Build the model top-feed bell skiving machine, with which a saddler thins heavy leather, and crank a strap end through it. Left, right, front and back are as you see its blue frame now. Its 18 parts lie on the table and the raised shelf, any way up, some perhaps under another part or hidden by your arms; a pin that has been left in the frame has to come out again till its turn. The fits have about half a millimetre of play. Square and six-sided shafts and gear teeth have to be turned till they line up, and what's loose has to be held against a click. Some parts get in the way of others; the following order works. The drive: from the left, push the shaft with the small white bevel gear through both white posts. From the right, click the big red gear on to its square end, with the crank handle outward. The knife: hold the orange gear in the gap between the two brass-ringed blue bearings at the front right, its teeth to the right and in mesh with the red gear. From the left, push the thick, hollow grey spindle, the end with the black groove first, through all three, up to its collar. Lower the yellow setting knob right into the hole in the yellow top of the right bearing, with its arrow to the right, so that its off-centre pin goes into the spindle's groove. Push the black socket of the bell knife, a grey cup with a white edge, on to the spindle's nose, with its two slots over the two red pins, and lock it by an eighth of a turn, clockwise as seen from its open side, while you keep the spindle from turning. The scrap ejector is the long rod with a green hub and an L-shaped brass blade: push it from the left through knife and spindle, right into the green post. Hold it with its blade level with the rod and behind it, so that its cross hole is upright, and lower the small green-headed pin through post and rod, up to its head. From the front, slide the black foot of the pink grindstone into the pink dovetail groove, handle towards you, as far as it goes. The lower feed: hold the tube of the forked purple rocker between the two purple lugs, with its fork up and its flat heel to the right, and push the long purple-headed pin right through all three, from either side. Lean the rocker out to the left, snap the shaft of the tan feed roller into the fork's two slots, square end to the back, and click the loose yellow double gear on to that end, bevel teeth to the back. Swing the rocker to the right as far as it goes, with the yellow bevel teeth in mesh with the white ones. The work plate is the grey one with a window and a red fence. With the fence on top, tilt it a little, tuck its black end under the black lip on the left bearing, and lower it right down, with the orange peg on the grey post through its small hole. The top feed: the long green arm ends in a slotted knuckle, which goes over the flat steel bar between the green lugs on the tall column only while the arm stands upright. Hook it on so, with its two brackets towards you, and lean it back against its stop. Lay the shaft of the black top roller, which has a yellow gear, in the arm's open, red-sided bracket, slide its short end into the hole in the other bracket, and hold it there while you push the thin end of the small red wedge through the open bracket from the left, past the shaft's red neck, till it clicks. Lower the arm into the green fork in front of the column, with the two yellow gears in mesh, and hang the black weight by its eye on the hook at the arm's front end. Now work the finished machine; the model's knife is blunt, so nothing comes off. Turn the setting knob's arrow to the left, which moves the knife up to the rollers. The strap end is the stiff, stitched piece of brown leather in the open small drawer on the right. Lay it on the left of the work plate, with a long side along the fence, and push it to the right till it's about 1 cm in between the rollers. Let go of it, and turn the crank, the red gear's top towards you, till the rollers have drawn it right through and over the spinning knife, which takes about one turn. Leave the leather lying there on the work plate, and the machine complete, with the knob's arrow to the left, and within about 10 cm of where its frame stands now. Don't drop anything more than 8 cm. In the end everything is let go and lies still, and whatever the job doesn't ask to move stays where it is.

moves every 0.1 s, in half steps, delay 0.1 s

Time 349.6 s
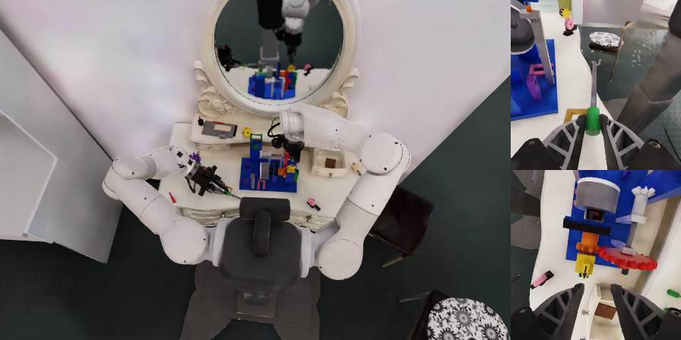C562 R541761404507600506485496599033e584665349 L470797381575557467467489406014e402703350

R502494506502490496500 L496480504
R503496510502492496500 L493482507504498506490
R505496516504488496500 L487482507507498511490
R505496518503486494500 L485476511509500511490
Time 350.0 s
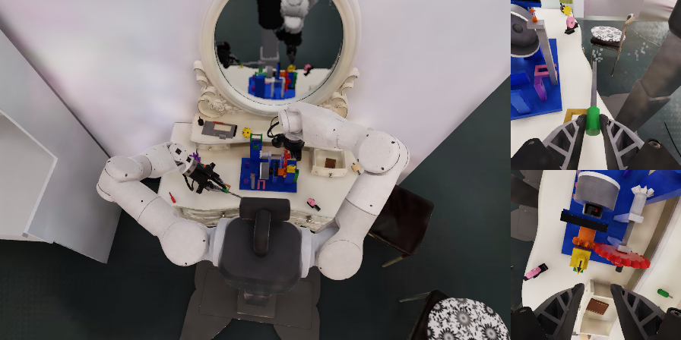C562 R541760407509599508477494597033e582664348 L467793382572562470469491406014e400699347

R505496518503486494500 L487476509509500509490
R505494518503486494500 L485476509509500511490
R505496512502492496500 L492486505506500505490
R503498514502492496500 L495484506506500505490
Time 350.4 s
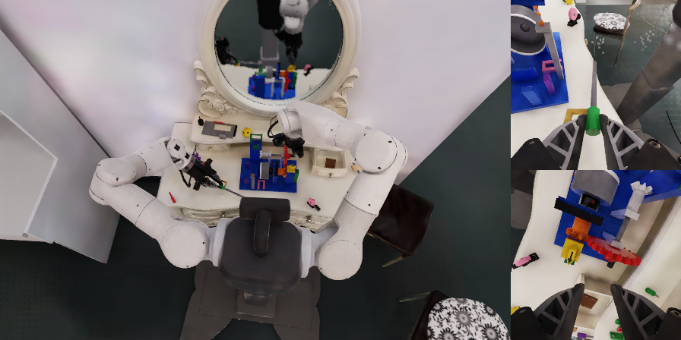C562 R543759410512599511469493595033e580663349 L465789384568569474469494405014e398694343

R506498520504488496500 L487482507509500509490
R508500523503486494500 L485476513511500511490
R508500525503486494500 L485478511509498511490
R506500524503484494500 L487476511509498511490
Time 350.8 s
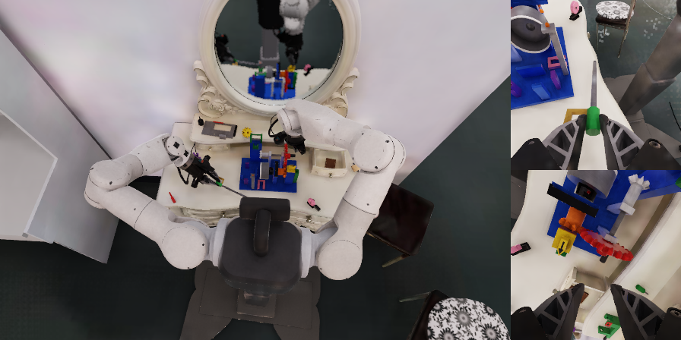C562 R544758415514598515459492591033e579663349 L461785386562575478470497405014e396692339

R505500514502490496500 L494486504506500505490
R505502516502492498500 L492486505506502505490
R506502524502488496500 L487484507507500509490
R508502527501486494500 L485476513509500511490
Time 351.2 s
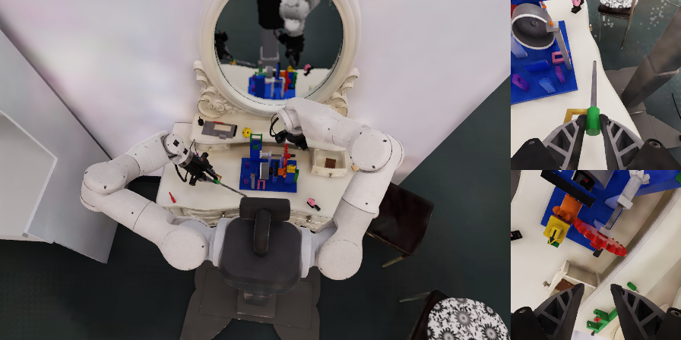C562 R545758419515597518452491587033e578664350 L459782388557580482470500405014e395690336

R508500525503486494500 L485478509509500511490
R508500527503486494500 L485478509509500511490
R503502516502492496500e501510508 L494486504504500506490
R505502516502492496500e503510508 L492486505506500505490
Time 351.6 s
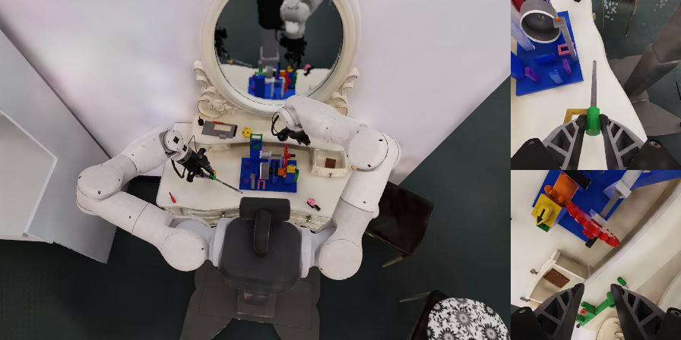C562 R547758424517596522444491583033e577664351 L456779390551585487470503405014e394688333

R506502522502488498500 L487482507509500509490
R506502528504486496500 L487476509509500511490
R508502529504488496500 L487476509509500511490
R508502527503486494500 L485478509509500511490
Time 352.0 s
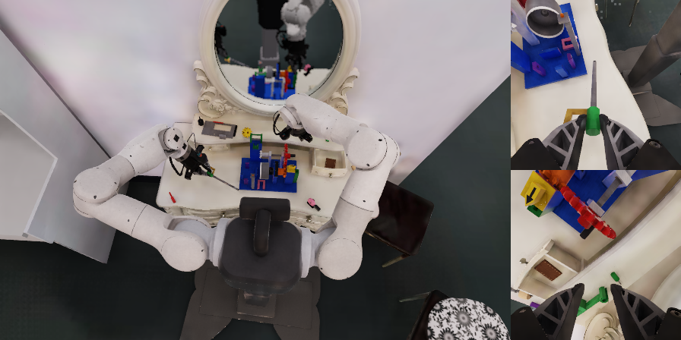C562 R549758429517595526437491577033e577666353 L453774392544589493470507405014e393686330

R505502518502492496500 L492486505504500506490
R503506514502492496500 L492486505504500506490
R504506520502488496500 L487482509509500509490
R506508524502486496500 L485478511511500511490
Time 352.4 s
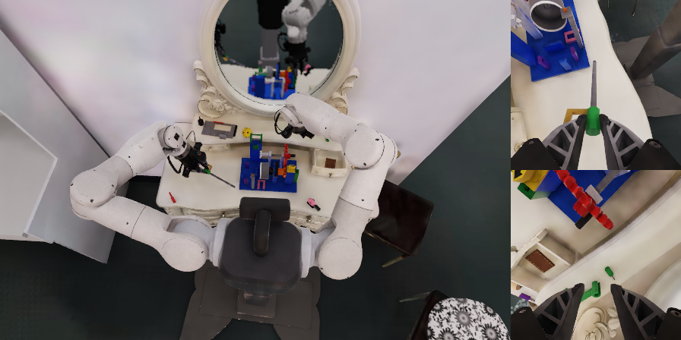C562 R550758434518594529431492571033e576667354 L450771394539592497470510405014e393685328

R508508525503486494500 L485478509509500511490
R508508523503486494500 L485478509509500511490
R503506512502490496500 L492486505505500508490
R503508512502492496500 L492488505505500508490
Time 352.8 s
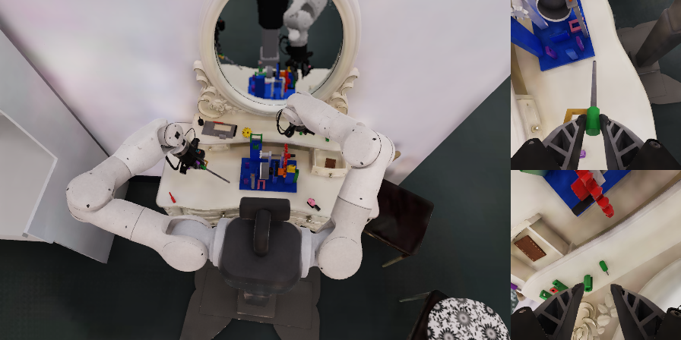C562 R552759438519593532424492565033e576669355 L447767396532595503470513406014e393683325

R501512516502488496500 L487482509507500509490
R503516518504486496500 L485478511509500511490
R505516518503486494500 L485478509509500511490
R505516516501486494500 L485478509509500511490
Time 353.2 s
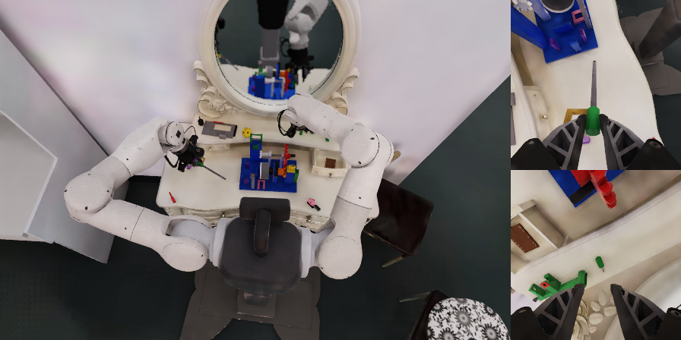C562 R553762442518591537418493557033e575670356 L444763398524597508469516406014e393682324

R501510510502490496500 L492486505507500507490
R501514508502490496500 L492486505507500507490
R501522508502488496500 L487484507507500509490
R502528506502488496500 L485480509509500509490
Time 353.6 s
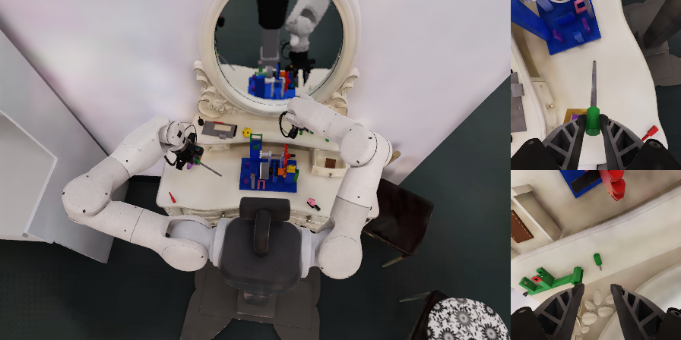C562 R553764444518590540414495551033e575671357 L441760400518597513468518407014e393681322

R500524506502488496500 L487482509507500509490
R500522504502490496500 L491484507507500509490
R500520504502490496500 L491486507507500509490
R500516502502492496500 L494490504504500506490
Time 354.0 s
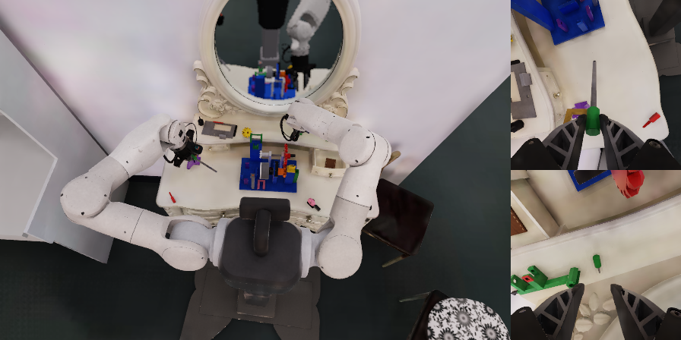C562 R554768446517589543410496544033e575673358 L439757402512598518467521408014e393679321

R498514500500494498500 L498496500
R498516502500494498500e506512505
R498516502502494498500
R498514500502494498500
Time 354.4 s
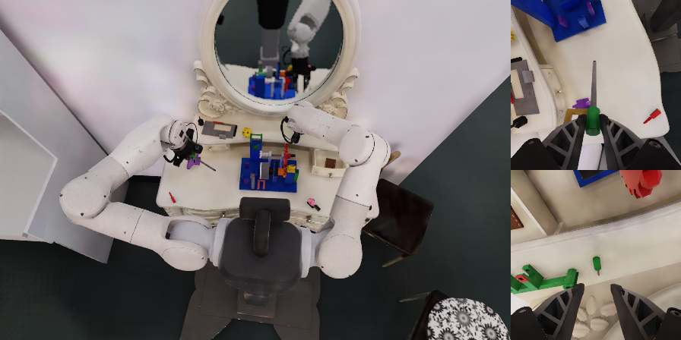C562 R554771447517588544408497540033e575674358 L438756402511598519467521408014e393679321

R498512500500494498500
R500512500500496498500
R500512502500496498500
R500510502502494498500
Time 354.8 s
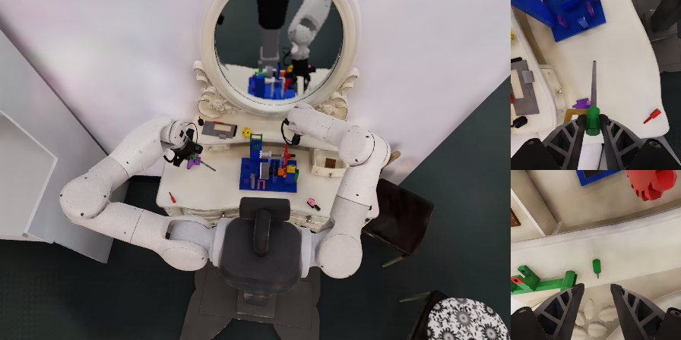C562 R554773447516588545407498537033e576675359 L438756402510598519467521408014e393679321

R498510502
R498512500500496498500
R500512502500496498500
R500512502502494498500
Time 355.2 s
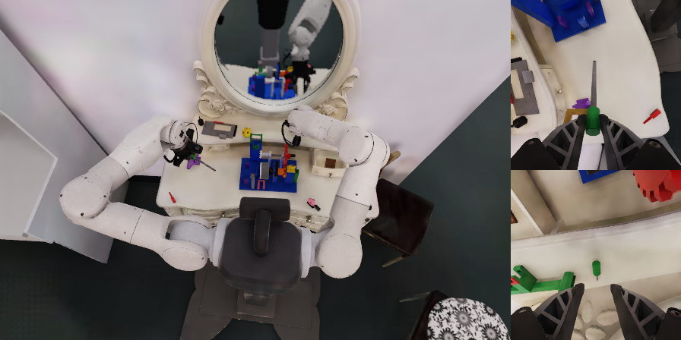C562 R554774448516587546406499534033e576676359 L438756402510598519467521408015e393679321

R498510502
R498512500500496498500
R500510500
R500506500
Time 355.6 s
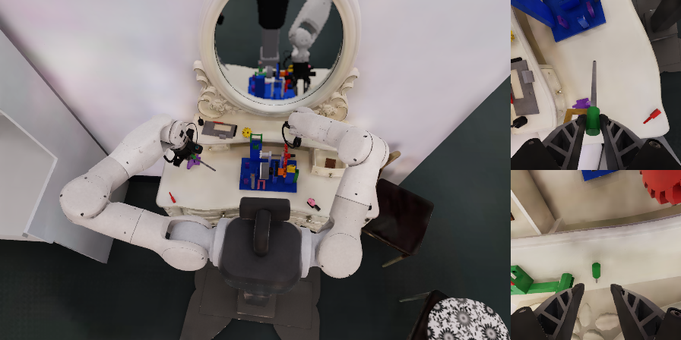C562 R554776448515587548405499531033e576677360 L438756402511598519467521408015e393679321

hold
hold
hold
R496502498
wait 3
R500510504500498500500
R503520510
R505522510
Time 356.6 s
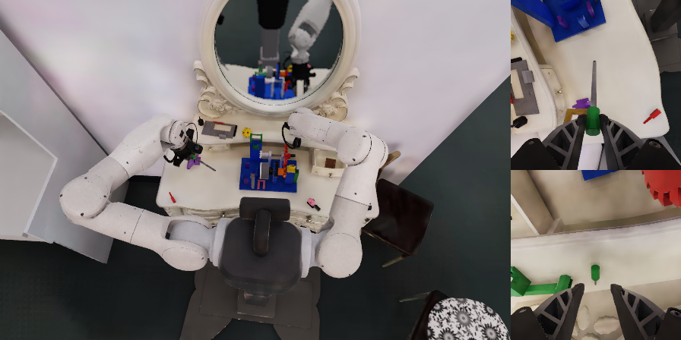C562 R554778449515587548405499530033e575678360 L438756402511598519467521408015e393679321

R503520510
R503518510
R503516508
R502512506
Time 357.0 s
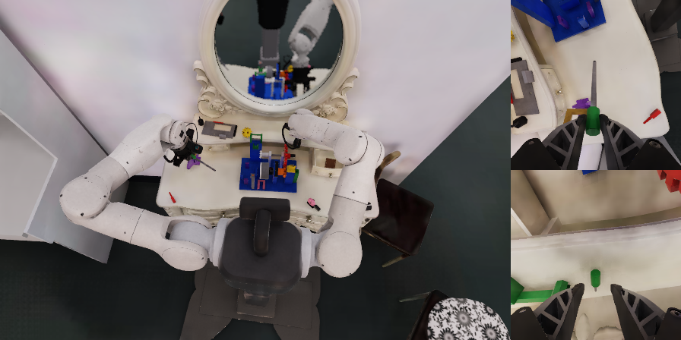C562 R555782451515587548405500530033e574681362 L438756402511598519467521408015e393679321

R502512506
R502512506
R502510506500498500500
R502508506
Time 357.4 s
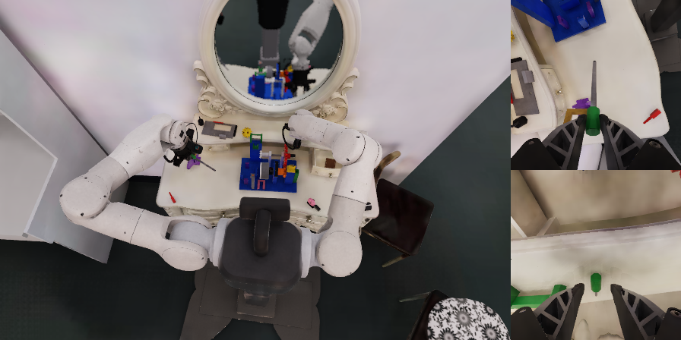C562 R555784452514587548405499530033e574683363 L438756402511598519467521408015e393679321

R502508504
R502510504
R500508504
R502508504
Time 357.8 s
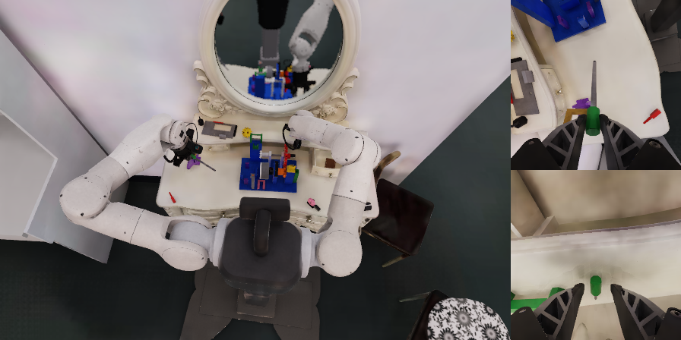C562 R555786453514587548405499530033e573685363 L438756402511598519467521408015e393679321

R500508506
R502508506
R502508504
R502508504
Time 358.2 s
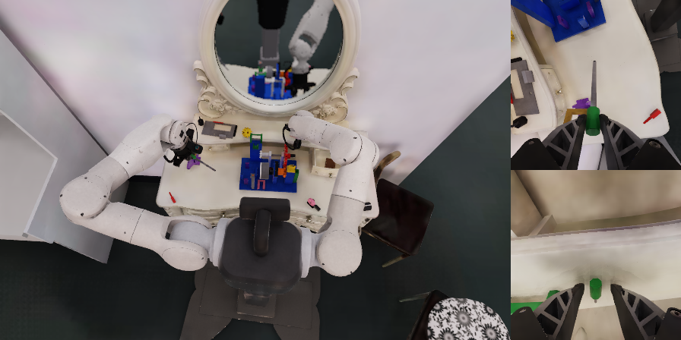C562 R556787453514587548405499530033e573686364 L438756402511598519467521408015e393679321

R500508506
R502508506
R502504502
hold
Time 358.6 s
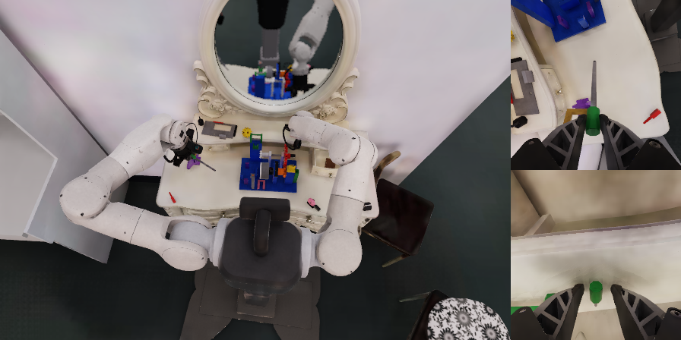C562 R556789454514587548405499530033e572687364 L438756402511598519467521408015e393679321

R500500500500500498467
R500500500500500498467
R500498502500500500481
R502498502500500500489
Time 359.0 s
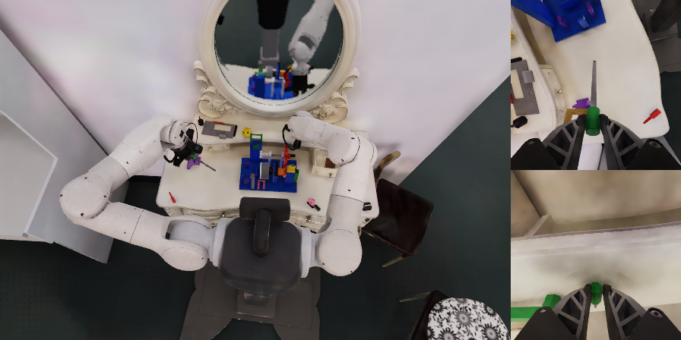C562 R556789454515587548404500529012e572687365 L438756402511598519467521408015e393679321

R502500500500500500489
R502500500500500500489
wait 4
R502472500
R500446500
R505428494502506504490
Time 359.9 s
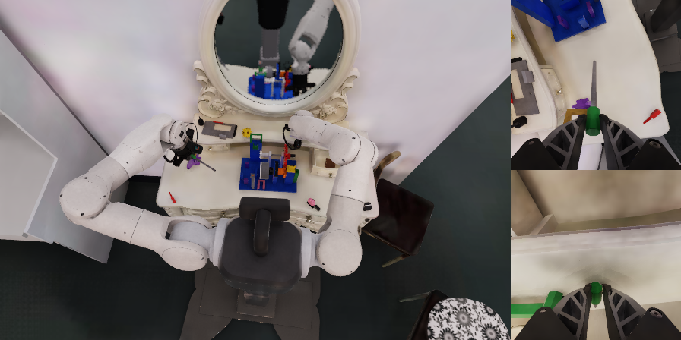C562 R556784454515587547404501529012e574684363 L438756402510598519467521408015e393679321

R508428481500508506490
R523428458497516510490
R529428439495522514490
R535428433495526516490
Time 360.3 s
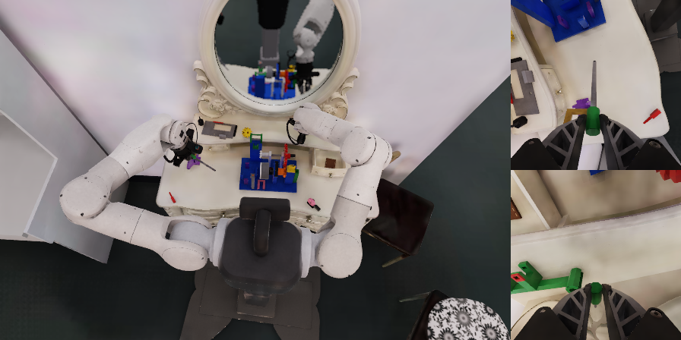C562 R560773447515588544407496538012e579676357 L438756402510598519467521408015e393679321

R535428433495526516490
R535428433495526516490e569468434
R535428433495526516490e568476430
R515454461497514512490
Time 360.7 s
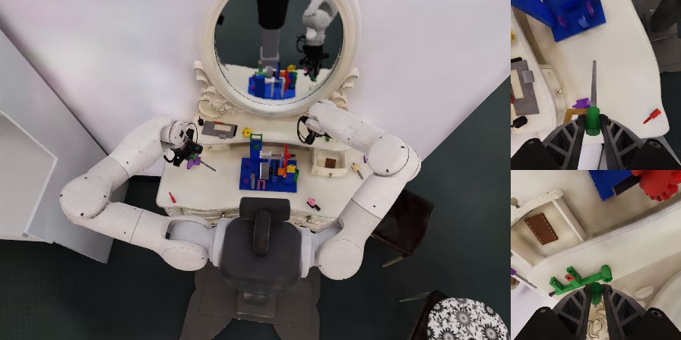C562 R569758431512592537419488557012e592667345 L438756402510598519467521408015e393679321

R501480490
R496498498
hold
hold
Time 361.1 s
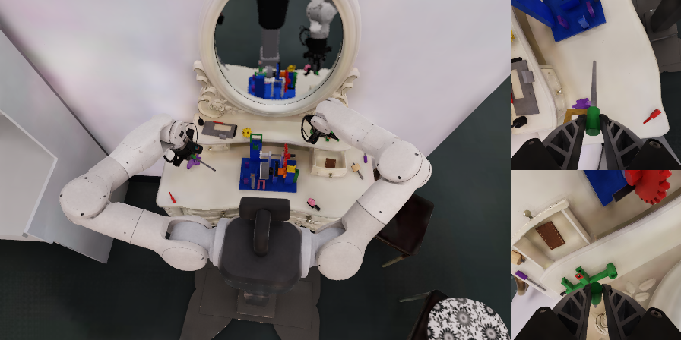C562 R569755430511592537420486558012e596666341 L438756402510598519467521408015e393679321

hold
R513496491500506502490e507496489
R548488470499520506490e523488466
R585484439497540512490e541482436
R601484409494552521490e557484411
R587494388490556529490e562494397
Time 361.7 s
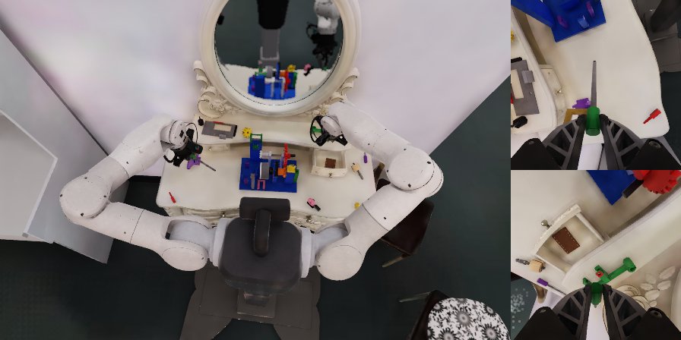C562 R582753418510595531438481576012e603664330 L438756402510598519467521408015e393679321

R557506383489556535490e560508395
R523514388487548537490e552518405
R499516410489536533490e540522426
R491510445492520521490e524518454
